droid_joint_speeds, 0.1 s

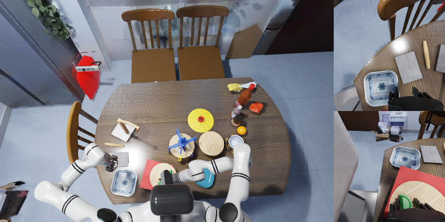R joints 60 86 -158 -119 56 44 9, 161 33 122, -5 53 -85, 100 9 0, 42. L joints -34 -62 112 107 100 94 62, 270 295 170, 0 0 -100, 94 -33 0, 42. Camera 71 -10 1302, 42 -1 -91, -5 -100 -2

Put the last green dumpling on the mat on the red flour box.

[0.14, -0.16, 0.16, -0.22, 0.19, 0.11, 0.10, 0.34, 0.00, 0.00, 0.00, 0.00, 0.00, 0.00, 0.00, 0.35]
